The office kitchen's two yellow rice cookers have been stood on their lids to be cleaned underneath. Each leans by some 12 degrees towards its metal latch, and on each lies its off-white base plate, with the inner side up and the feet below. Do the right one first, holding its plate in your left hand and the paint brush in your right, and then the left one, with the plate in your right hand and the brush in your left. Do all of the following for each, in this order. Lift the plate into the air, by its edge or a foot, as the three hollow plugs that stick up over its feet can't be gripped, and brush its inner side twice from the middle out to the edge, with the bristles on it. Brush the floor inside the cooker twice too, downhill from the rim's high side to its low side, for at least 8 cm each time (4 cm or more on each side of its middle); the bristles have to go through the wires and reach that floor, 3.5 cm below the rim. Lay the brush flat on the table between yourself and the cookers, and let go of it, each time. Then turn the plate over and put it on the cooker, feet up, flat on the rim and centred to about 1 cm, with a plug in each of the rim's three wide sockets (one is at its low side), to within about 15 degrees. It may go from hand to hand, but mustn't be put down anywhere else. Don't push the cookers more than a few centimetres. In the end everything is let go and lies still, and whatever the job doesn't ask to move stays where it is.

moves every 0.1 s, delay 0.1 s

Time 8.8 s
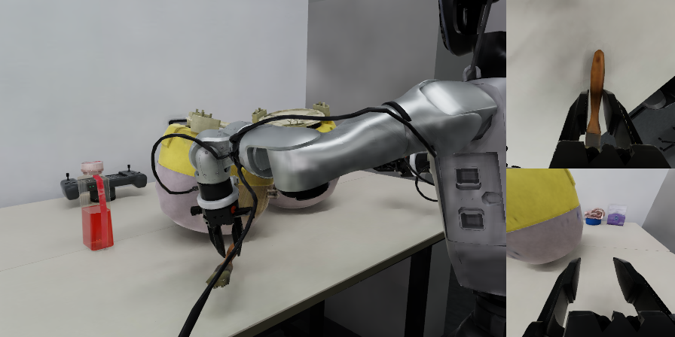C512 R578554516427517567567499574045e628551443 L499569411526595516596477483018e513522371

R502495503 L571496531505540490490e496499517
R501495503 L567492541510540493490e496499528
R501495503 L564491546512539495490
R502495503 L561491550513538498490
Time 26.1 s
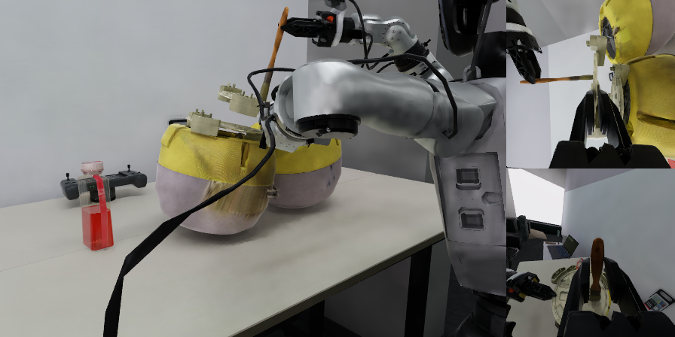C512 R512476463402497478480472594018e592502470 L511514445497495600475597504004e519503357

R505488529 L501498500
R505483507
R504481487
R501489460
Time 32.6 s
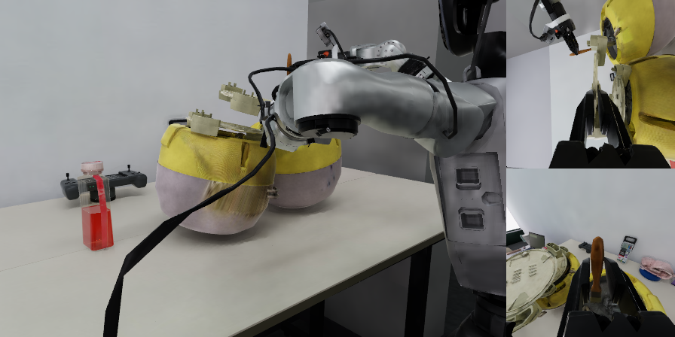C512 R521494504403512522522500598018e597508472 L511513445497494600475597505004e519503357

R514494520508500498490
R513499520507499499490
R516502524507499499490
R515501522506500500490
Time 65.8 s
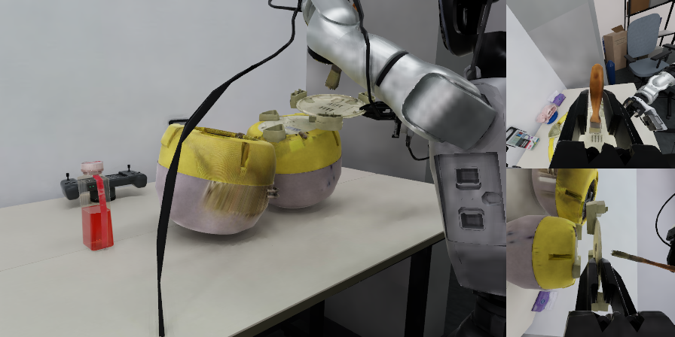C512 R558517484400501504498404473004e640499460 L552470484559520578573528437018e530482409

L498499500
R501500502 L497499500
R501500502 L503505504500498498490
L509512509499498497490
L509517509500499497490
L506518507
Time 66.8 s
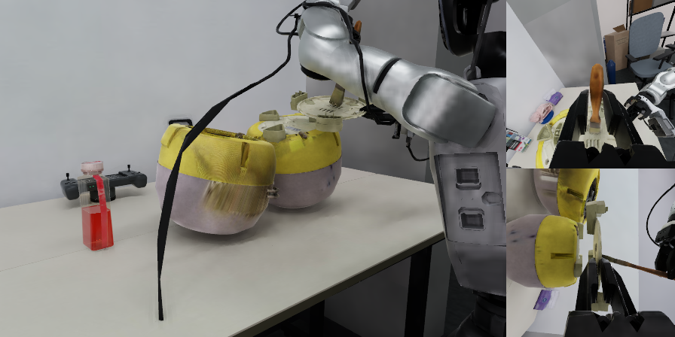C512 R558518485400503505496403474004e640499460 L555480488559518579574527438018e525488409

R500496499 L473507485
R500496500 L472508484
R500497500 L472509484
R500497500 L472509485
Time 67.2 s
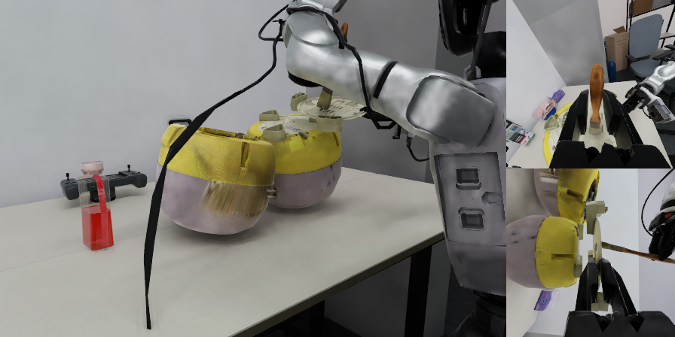C512 R558518484400502505496403474004e640499460 L545482482559517579575526439018e521490404

R500496500 L474502485
R500496500 L476495484
R499497500 L492486493
R499499501 L509478501
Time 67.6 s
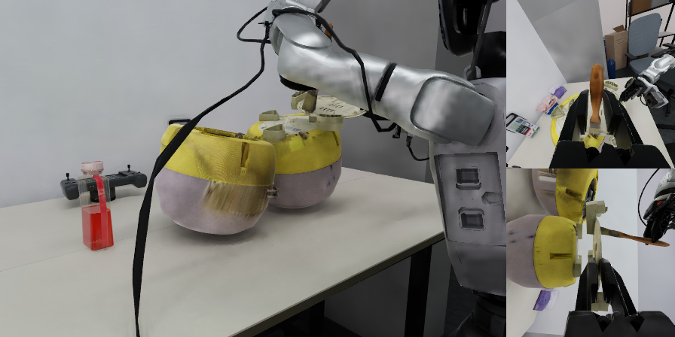C512 R558516484400501505498403474004e640499460 L537481478558519579575526439018e520490402

L531479514
L542483523
L540494524
L528500521
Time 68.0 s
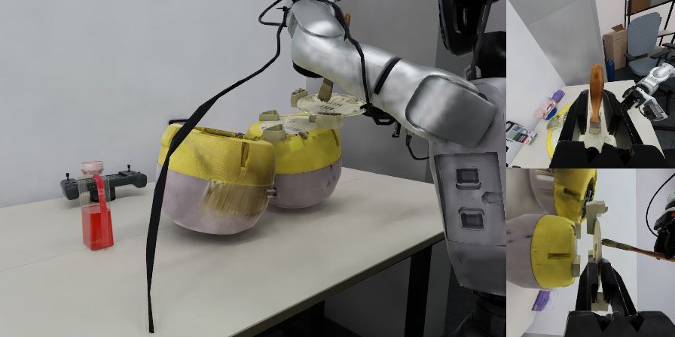C512 R558516484400500505498403474004e640499460 L552477485560520578573527437018e524487407

L512507514
L505512509
L489509498
R500498498 L479508490
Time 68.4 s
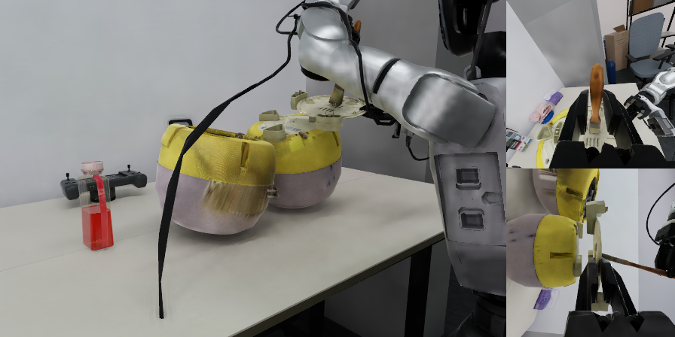C512 R558518485400503506496403474004e640499460 L555480488559518579574527438018e525488409

R500497498 L471507485
R500497499 L471508483
R500497500 L471509483e486512486
R500497500 L470509483e487512487
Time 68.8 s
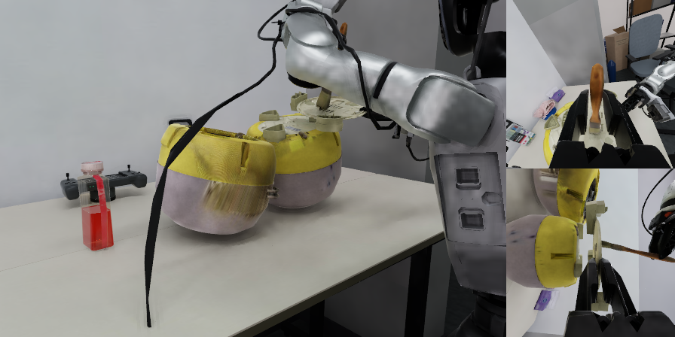C512 R558517485400502505496403474004e640499460 L544482482559517579575526439018e521491404

R500497500 L473499483
R500496500 L475489483499500502490
R500497500 L470484485499495501490
L463481487500489500490
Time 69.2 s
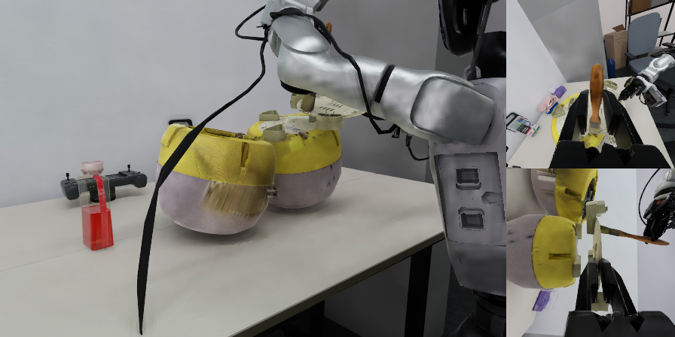C512 R558516484400500504499404474004e640499460 L535480476558519579575526439018e518492399

L445493488500479497490
L431504490500472495490
L423512488501467495490
L426513487502466497490
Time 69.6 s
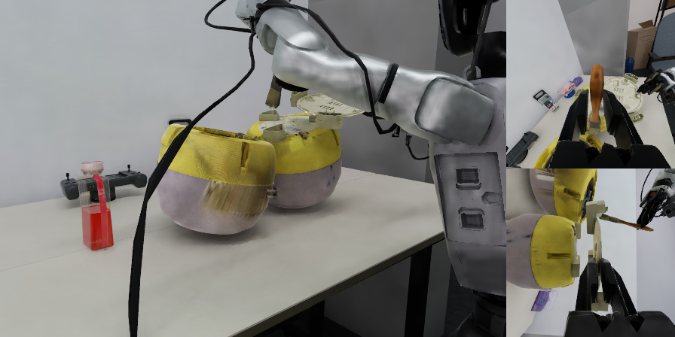C512 R558516485400501505498404473004e640499460 L511481472530518594592522466018e515492393

L434510486503469498490
L442508486503472499490
L456504488503478500490
L466503489502483501490
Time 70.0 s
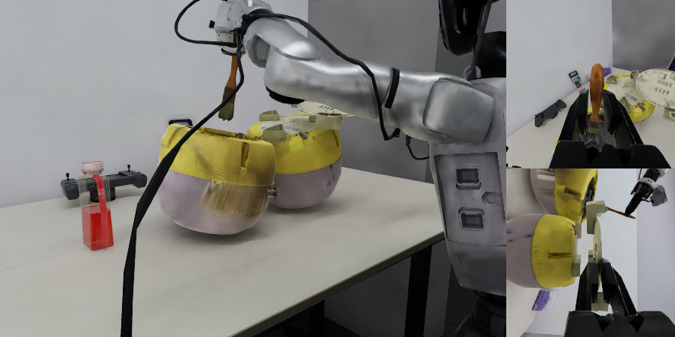C512 R558516485400501505498404474004e640499460 L489486467495516599598520502018e513495387

L483499494502491501490
L493498497501496501490e499505500
L499497499e499505501
L499496498
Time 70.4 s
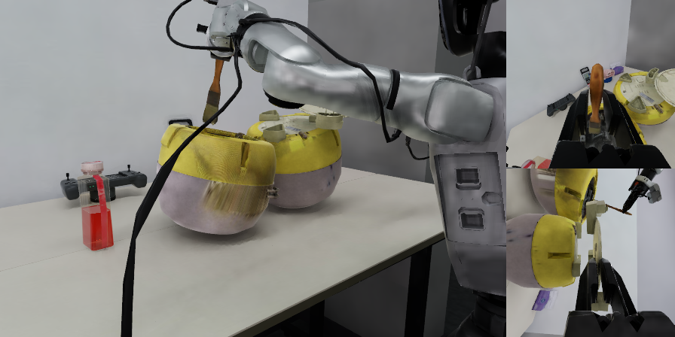C512 R558516485400501505498404474004e640499460 L484487466487516598597520509018e513496386

L500495499
L501497499
L500497499
L500497499
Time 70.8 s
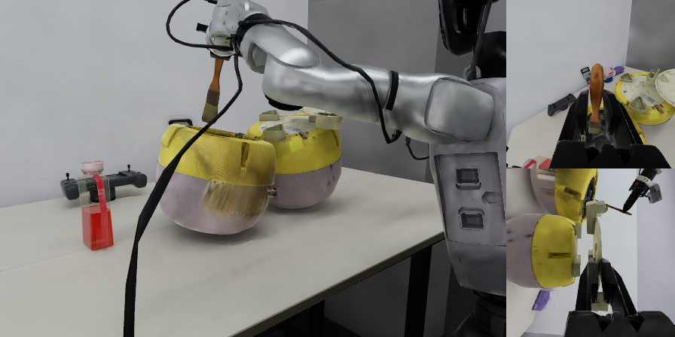C512 R558516485400501505498404474004e640499460 L485486466488515598597521509018e513497386

L499497499
L499497499
L499497499
L500497499
L500497499
L500498499
L499498499
L499498499
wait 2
L488507495502500497490
L477515490504500495490
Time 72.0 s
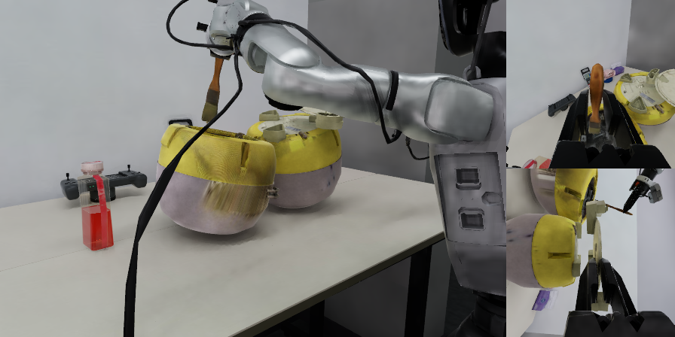C512 R558516485400501505498404474004e640499460 L484487465488515598598520508018e512498386

L477513490504500495490
L481512491504500496490
L483516493504500496490
L487522495502500498490
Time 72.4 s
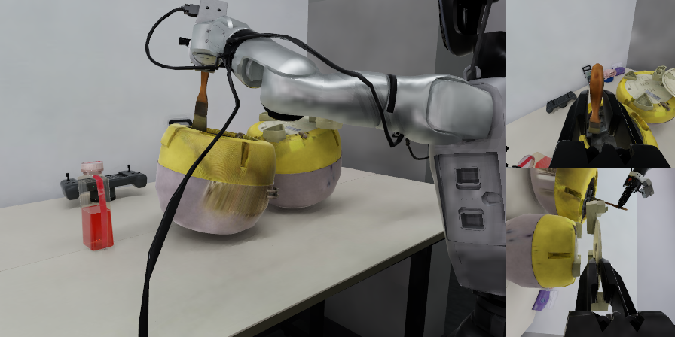C512 R558516485400501505498404474004e640499460 L477493462488513598599514510018e512501385

L493520497
L503511500502500499490
L509509503
L514510506499499495490
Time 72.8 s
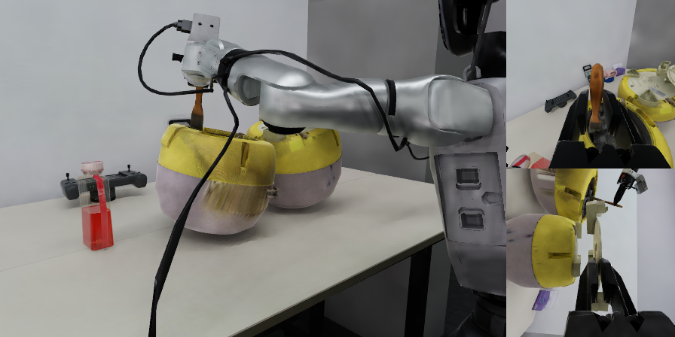C512 R558516485400501505498404474004e640499460 L475497462487509599598513511018e511504384

L519511508499501494490
L519511507498501494490
L518511507498501495490
L518511507498501495490
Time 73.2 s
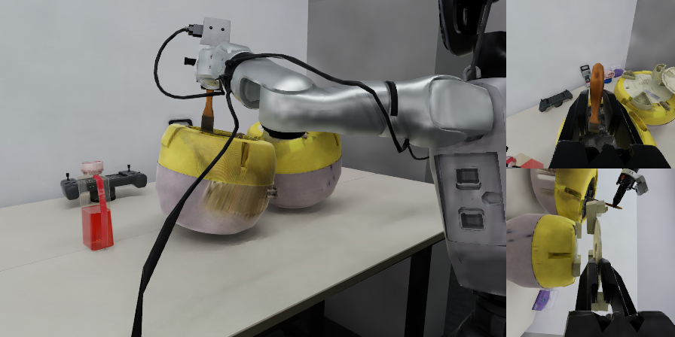C512 R558516485400501505498404474004e640499460 L481499464488509599599509511018e511506382

L518511507499500495490
L518511506499500494490
L518511506498500494490
L518511506498501494490
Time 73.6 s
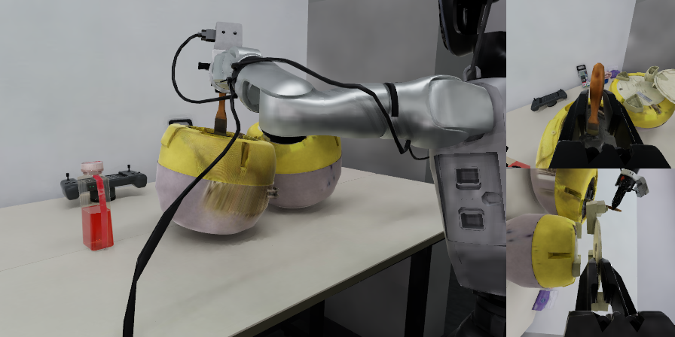C512 R558516485400501505498404474004e640499460 L487500467488508599599505511018e511507382

L518512507498501495490
L519512507498501495490
L519512507498501495490
L516500506498501496490
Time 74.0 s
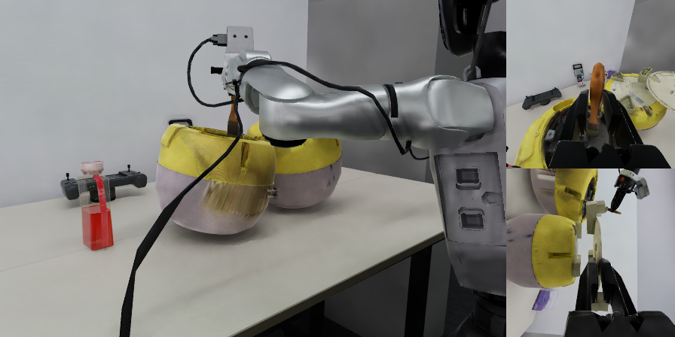C512 R558516485400501505498404474004e640499460 L493501469489508599599501511018e511507382

L513488504498501497490
L494480497498500502490
L477475490499500507490e501489503
L464482485498499509490
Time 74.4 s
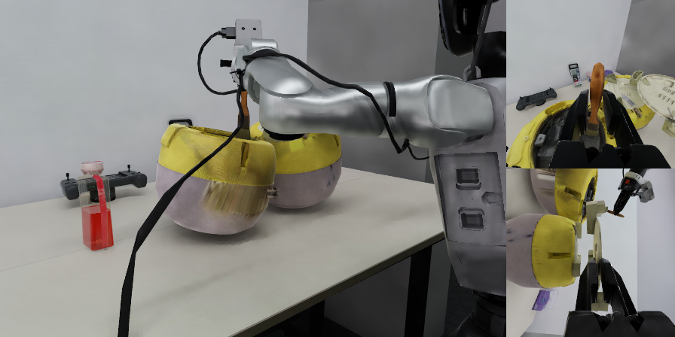C512 R558516485400501505498404474004e640499460 L493496469491511599600502509018e511505384

L459488483498498508490
L470493487499499505490
L469500487500499504490
L468505486500500504490
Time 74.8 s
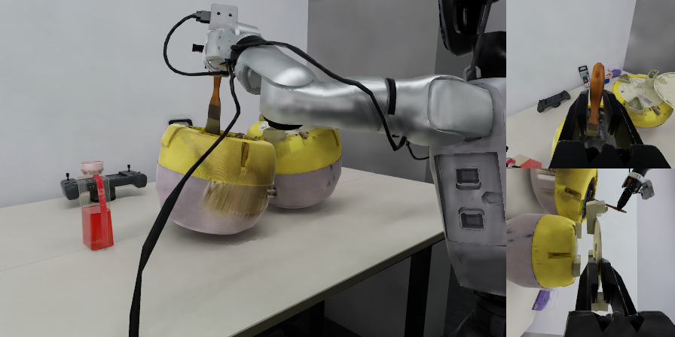C512 R558516485400501505498404474004e640499460 L482493464490512599599509509018e511503385

L471504488500500504490
L482512493
L491520496
L500517499501498500490
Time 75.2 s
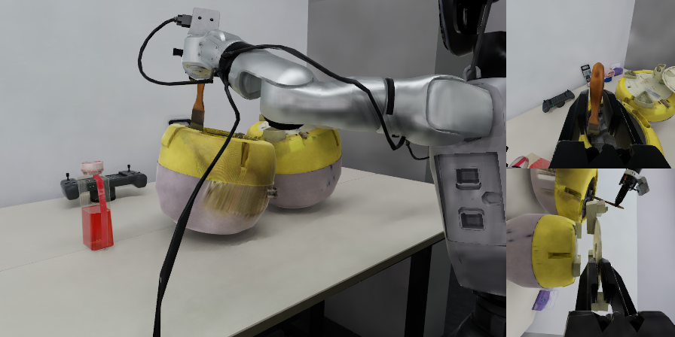C512 R558516485400501505498404474004e640499460 L475497462491511599599512508018e511504385

L508509502
L513510505499498496490
L518512508498500494490
L520512508498501494490
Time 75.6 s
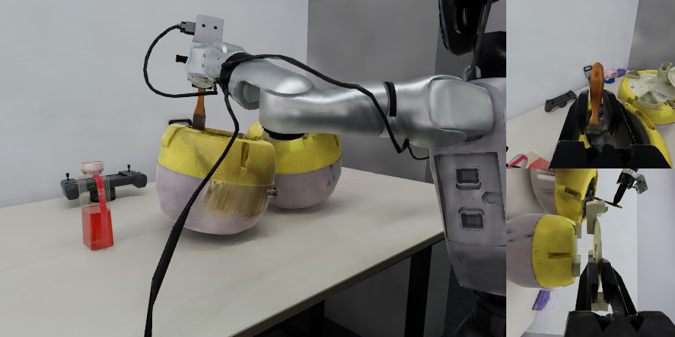C512 R558516485400501505498404474004e640499460 L478498463487508599599511512018e511506383

L519512507498501494490
L519512507498501494490
L519512507498501494490
L519512507498500495490
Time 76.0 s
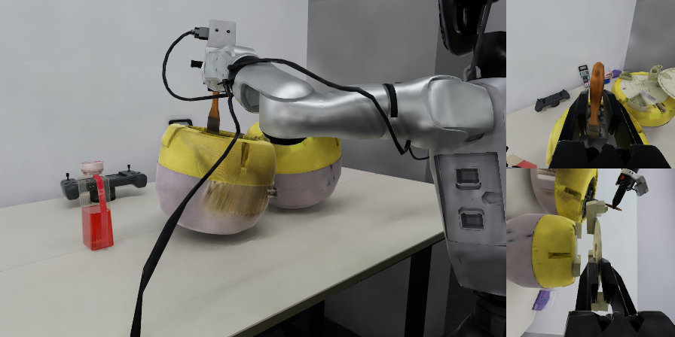C512 R558516485400501505498404474004e640499460 L484499465489508599599507511018e511508382

L519512507498500495490
L519512507498501495490
L520512508498501494490
L519512508498501494490
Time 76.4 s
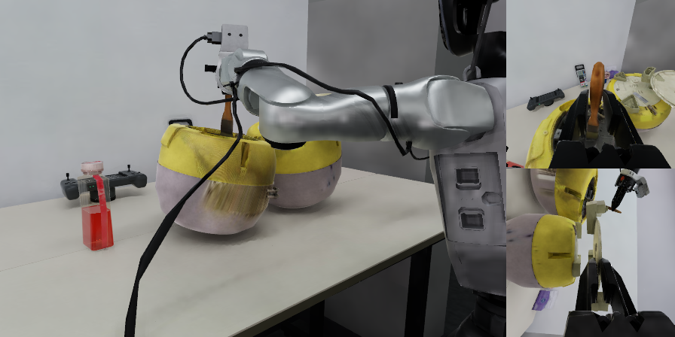C512 R558516485400501505498404474004e640499460 L490501468488508599599503512018e511509382

L520513508498501495490
L515499505498501496490e500503507
L512485504497501497490
L511467503496500505490
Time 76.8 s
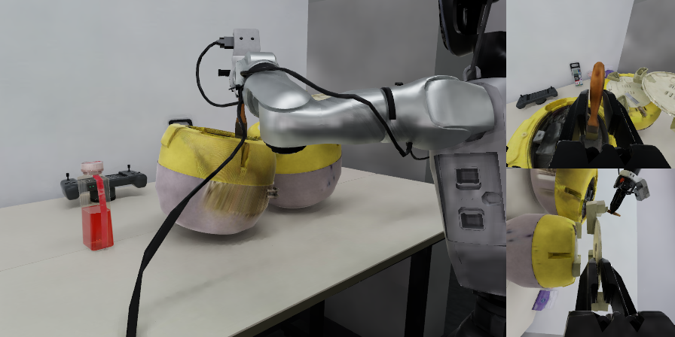C512 R558516485400501505498404474004e640499460 L496501471491511599600499509018e511508385

L511453502496499512490
L507472501496499509490
L500496500496498504490
L496506500
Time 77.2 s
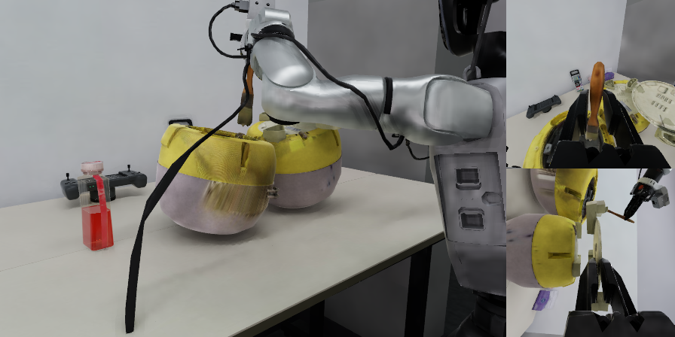C512 R558516485400501505498404474004e640499460 L499489471489513599599509510018e512502388

L498502500
L498501500
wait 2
L511501497499508494490
L524501494499515489490
